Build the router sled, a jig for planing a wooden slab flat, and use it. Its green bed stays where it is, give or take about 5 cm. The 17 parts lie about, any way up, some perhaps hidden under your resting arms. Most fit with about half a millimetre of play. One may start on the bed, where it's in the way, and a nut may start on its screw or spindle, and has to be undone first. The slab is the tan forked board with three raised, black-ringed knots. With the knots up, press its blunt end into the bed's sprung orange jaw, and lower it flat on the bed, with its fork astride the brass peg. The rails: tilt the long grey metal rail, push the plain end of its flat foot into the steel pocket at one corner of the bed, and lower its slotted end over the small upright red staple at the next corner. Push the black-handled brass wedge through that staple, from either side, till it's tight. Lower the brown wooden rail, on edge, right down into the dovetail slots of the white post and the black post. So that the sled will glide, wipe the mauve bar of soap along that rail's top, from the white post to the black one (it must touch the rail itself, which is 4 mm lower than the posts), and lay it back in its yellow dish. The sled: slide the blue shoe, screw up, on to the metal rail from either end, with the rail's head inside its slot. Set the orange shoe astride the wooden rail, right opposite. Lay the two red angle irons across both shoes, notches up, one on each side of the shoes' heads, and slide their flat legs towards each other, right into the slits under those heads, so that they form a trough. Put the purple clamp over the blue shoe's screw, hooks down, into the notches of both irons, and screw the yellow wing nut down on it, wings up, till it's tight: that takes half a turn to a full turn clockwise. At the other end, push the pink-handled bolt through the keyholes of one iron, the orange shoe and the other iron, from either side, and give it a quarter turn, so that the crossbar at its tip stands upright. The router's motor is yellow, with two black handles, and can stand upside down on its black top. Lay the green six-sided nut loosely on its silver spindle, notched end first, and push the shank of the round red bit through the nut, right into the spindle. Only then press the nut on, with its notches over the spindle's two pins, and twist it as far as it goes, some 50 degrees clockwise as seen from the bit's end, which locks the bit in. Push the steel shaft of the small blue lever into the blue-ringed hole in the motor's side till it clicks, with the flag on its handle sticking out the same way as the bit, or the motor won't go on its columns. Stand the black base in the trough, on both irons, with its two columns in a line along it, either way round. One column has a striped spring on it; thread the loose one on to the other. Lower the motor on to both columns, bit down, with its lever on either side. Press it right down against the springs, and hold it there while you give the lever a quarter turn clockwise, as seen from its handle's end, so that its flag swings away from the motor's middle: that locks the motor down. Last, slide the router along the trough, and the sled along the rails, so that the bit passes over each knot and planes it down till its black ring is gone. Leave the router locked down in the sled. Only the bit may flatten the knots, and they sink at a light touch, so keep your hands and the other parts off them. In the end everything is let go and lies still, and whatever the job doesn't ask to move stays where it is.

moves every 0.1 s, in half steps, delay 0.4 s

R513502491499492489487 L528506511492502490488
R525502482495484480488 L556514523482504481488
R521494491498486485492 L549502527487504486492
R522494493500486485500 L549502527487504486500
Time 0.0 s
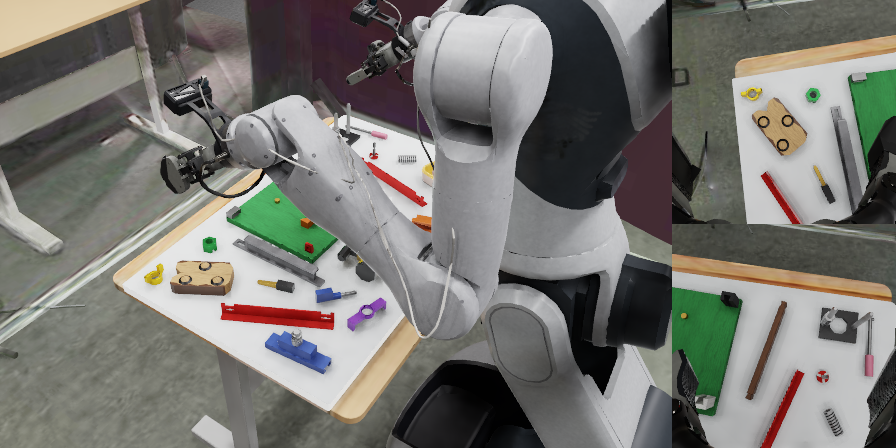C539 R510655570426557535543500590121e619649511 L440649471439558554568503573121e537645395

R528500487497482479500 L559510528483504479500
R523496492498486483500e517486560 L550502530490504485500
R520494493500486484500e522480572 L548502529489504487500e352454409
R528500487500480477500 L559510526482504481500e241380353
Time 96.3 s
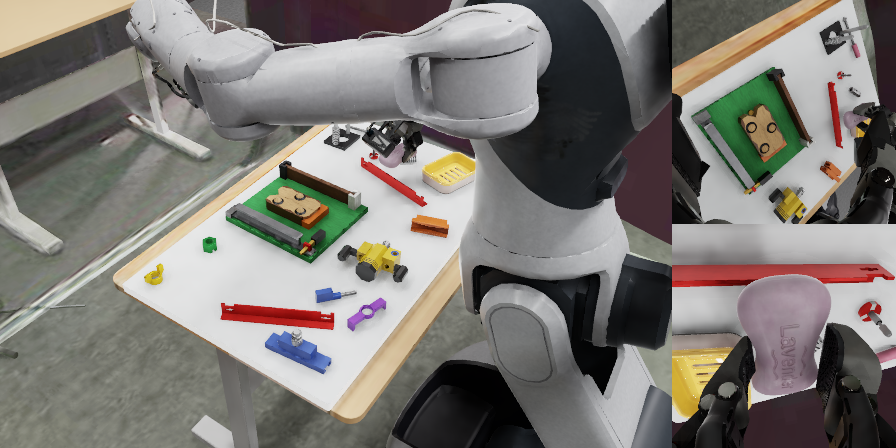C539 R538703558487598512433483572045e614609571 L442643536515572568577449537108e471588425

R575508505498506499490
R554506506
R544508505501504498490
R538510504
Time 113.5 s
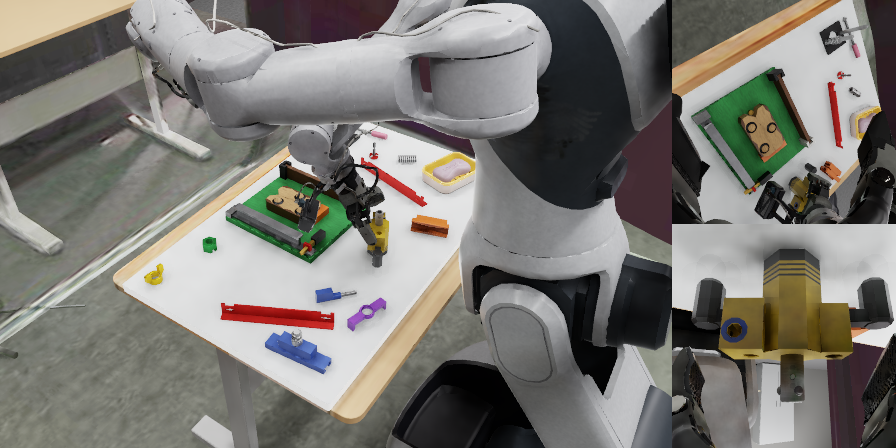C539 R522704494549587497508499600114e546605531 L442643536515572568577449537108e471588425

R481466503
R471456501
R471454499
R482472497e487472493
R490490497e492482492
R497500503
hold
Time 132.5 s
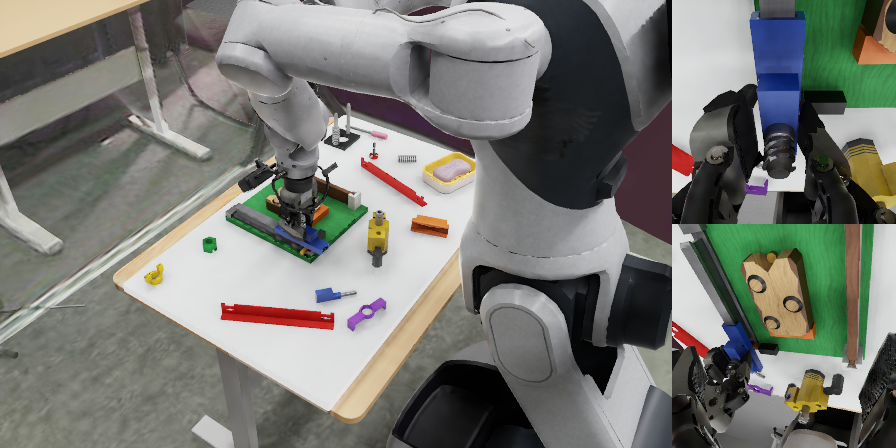C539 R477686541481595474573531561110e563597560 L483706493500600500560500580024e477582442

L487500511
L490500508
L495500505
L497500503
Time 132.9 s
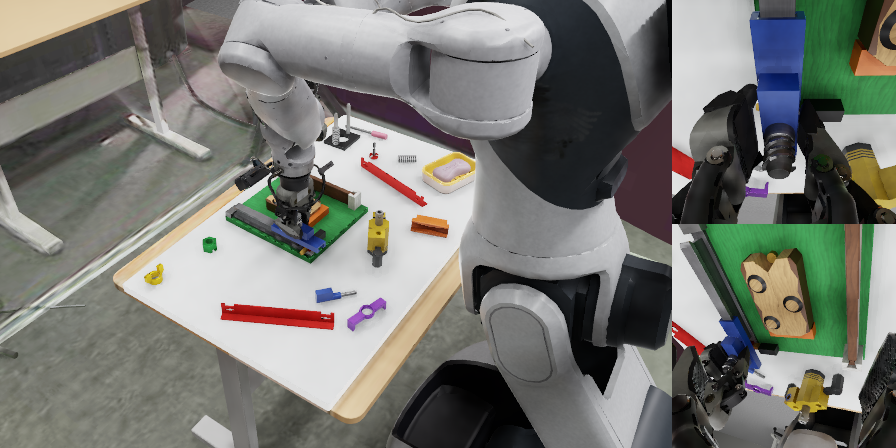C539 R477686541481595474573531561110e563597560 L481706494500600500560500580024e478582443

hold
hold
L487500509
L480500513
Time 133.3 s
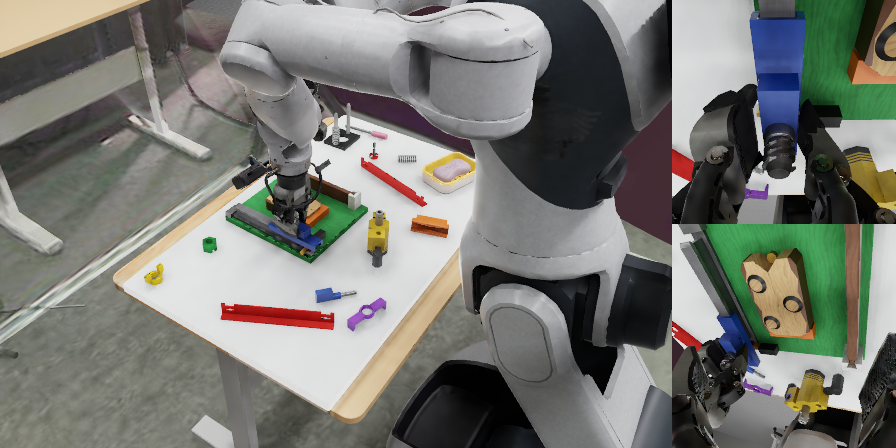C539 R477686541481595474573531561110e563597560 L479706495500600500560500580024e478582444

L479500515
L487500509
L490500508
L490500508
L487500511
L487500511
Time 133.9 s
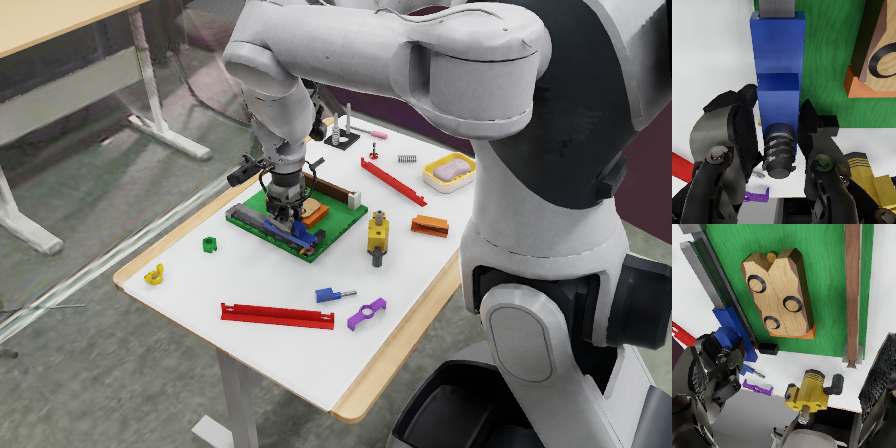C539 R477686541481595474573531561110e563597560 L477706497500600500560500580024e479583445

L487500511
L492500506
L497500503
hold
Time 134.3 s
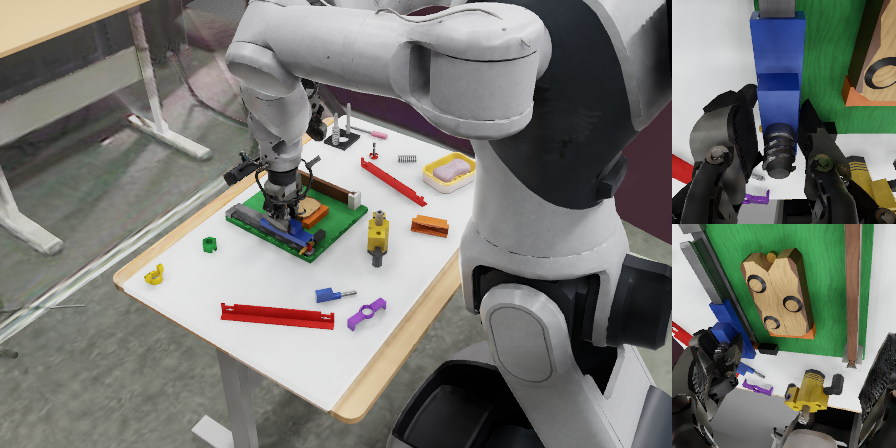C539 R477686541481595474573531561110e563597560 L475706499500600500560500580024e480584446

hold
hold
L499500502502498501525
L499500502502498501525
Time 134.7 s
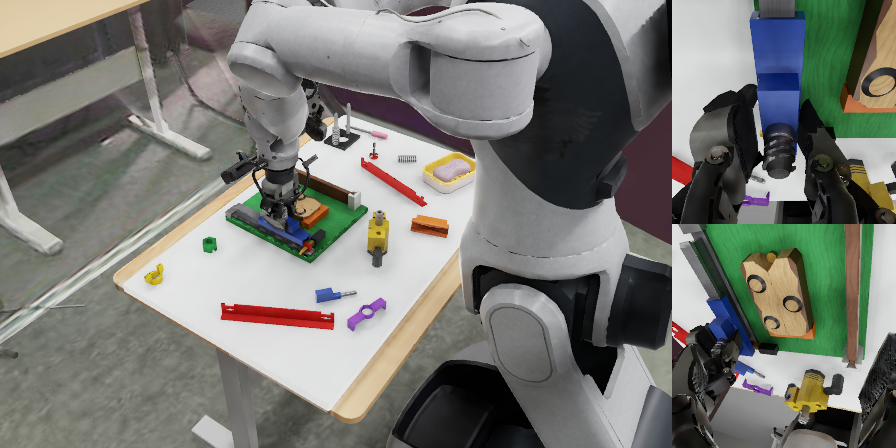C539 R477686541481595474573531561110e563597560 L473706499500600500560500580024e480584447

L502500499501500498521
L505502495499500498505
L503502497
L501502496
L503502495
R527508491503496503460 L505488495
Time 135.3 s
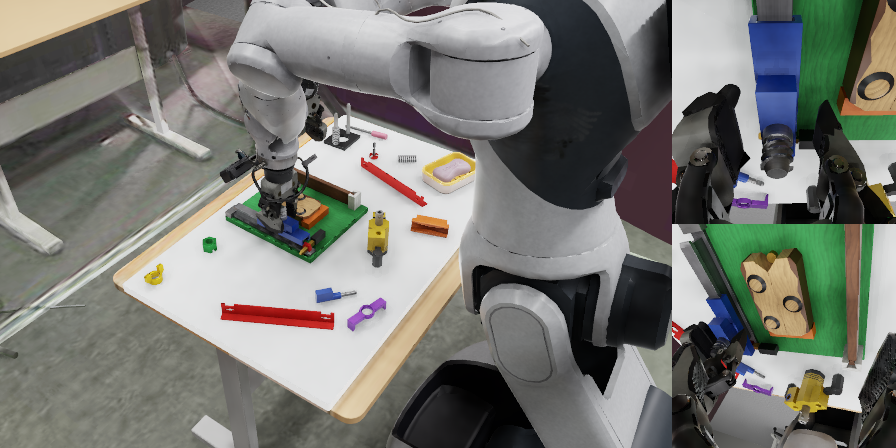C539 R477686541481595474573531561110e563597560 L473706500500600501559499580047e480584446

R553514479507490504460 L505474495
R571520475506488502465 L502466499
R572520478506488502484 L502466499
R574522478508490502494 L505466497
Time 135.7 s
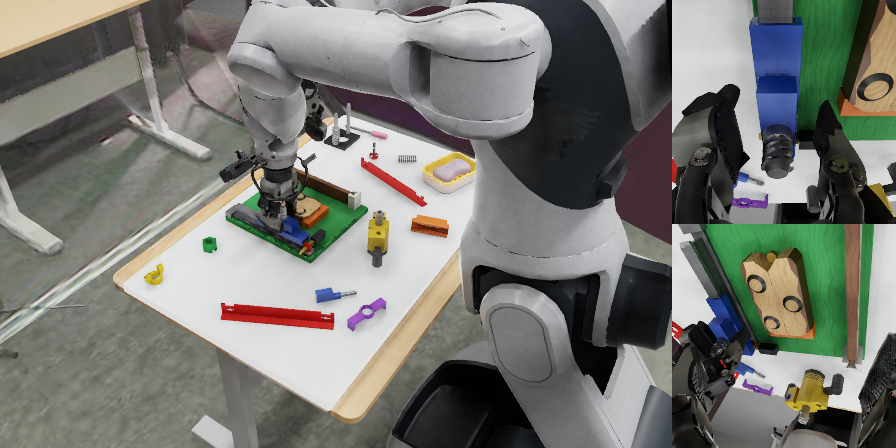C539 R478686541480595475573531561104e564597560 L473706500500600501559499581047e480583446

R573520476507490504500 L505466497
R573520476507488504500 L505478497
R575520476508488502500 L503492497
R573520476508490502500 L505500497
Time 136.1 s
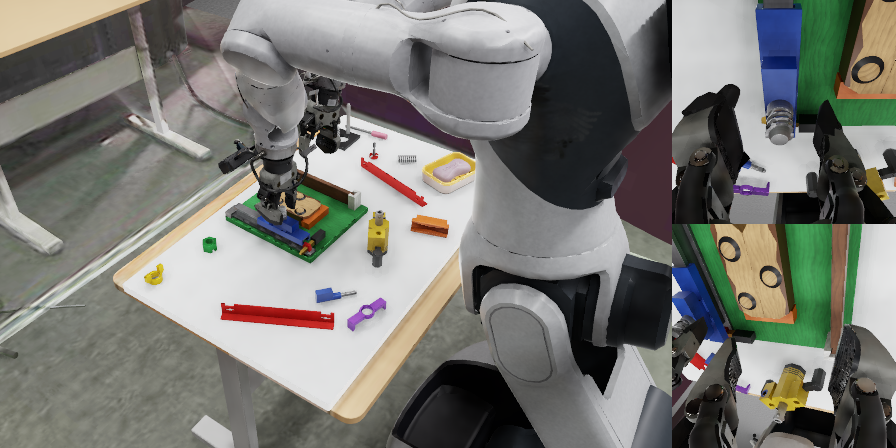C539 R490689536480595478567530568064e573597567 L473700500499600501559500581047e479579445

R573520476508490502500 L505502497
R575520474506488502500 L505502497
R573520474506488502500 L505500497
R573520476508490502500 L505500497
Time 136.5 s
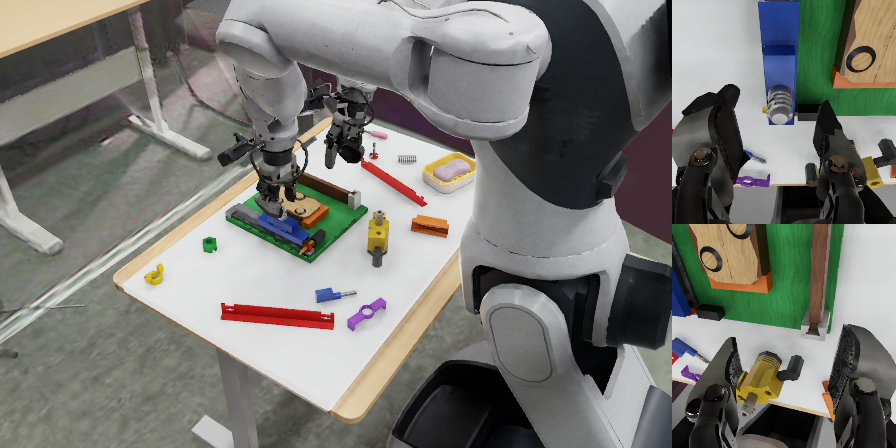C539 R503692531478596482560528575064e583598571 L473696500499600501559499581047e478576444

R573520474508490502500 L505502497
R573520474506488502500 L505502497
R573520474507488504500 L505500497
R575520474507490504500 L505500497
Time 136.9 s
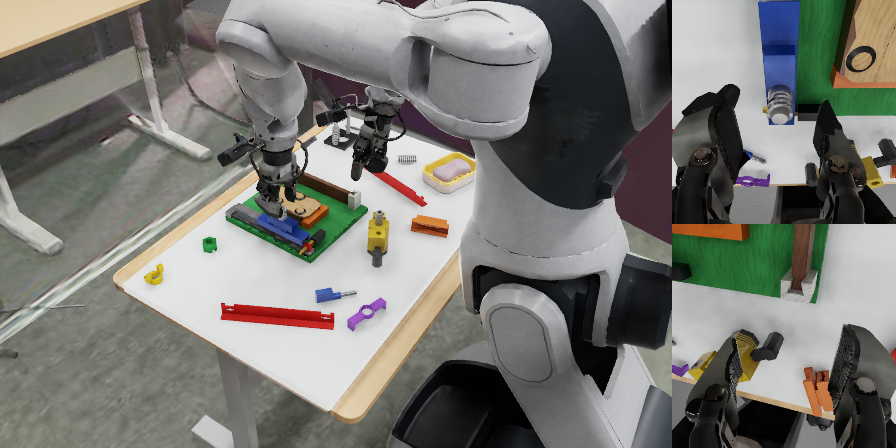C539 R516696526476596486553525581064e591600573 L473696500499600501559499581047e478576444

R576520472506490502500 L505502497
R573520474508490502500 L505502497
R573520474508490502500 L505500497
R571518473506490500500 L505500497
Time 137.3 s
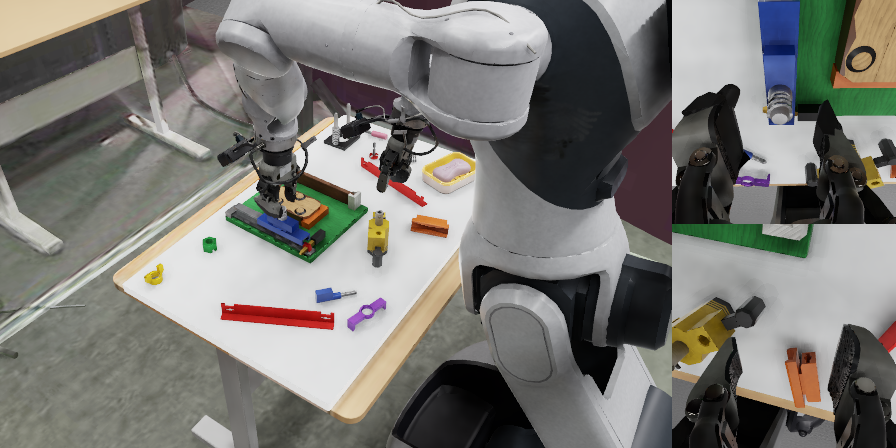C539 R529699521474596490545522587064e598601574 L473696500499600501559499581047e478576444

R548512484502494499500 L505502497
R537510487502494501500 L505502497
R534510490503494503500 L505502497
R539510485502496499500 L505500497
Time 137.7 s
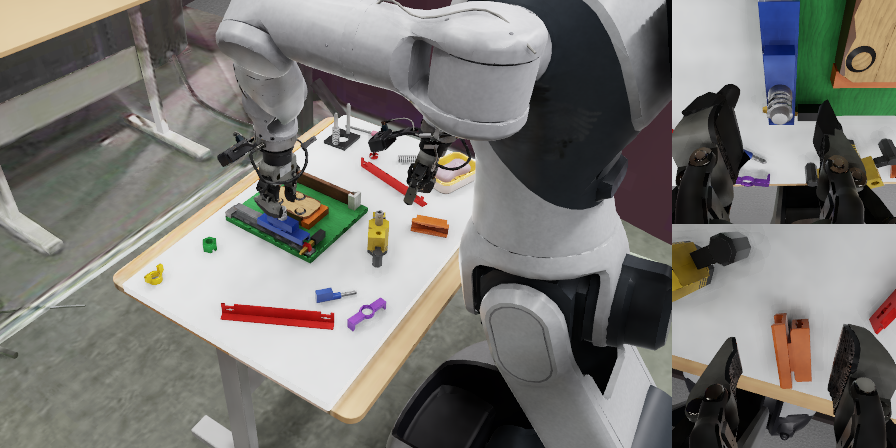C539 R542703516472596493538518591064e604603574 L473696500499600501559499581047e478576444

R532508490502496499500 L505500497
R523506492 L505502497
R520506493502498501500 L505502497
R518504494 L503500497
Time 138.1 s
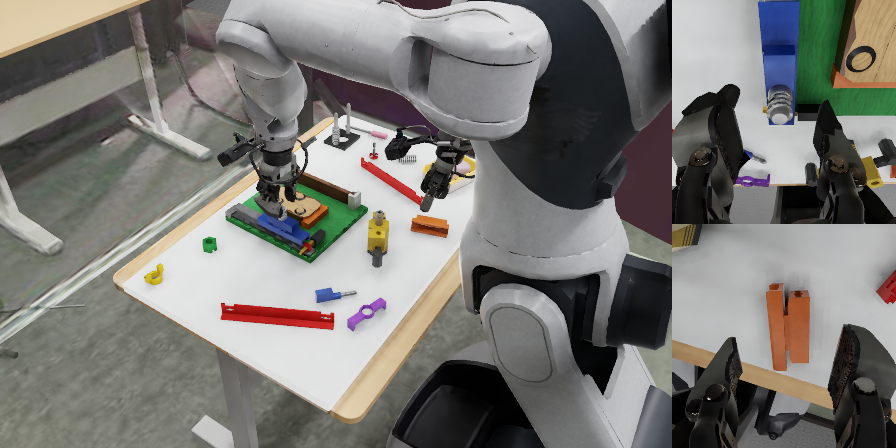C539 R549705514471596494534516593064e606604574 L473696500500600501559499581047e478576444

R518504494502498501500e491496502 L503500497
R518506496e489496501 L505502497
R516504496502496501500 L505502497
R509502496 L503500497
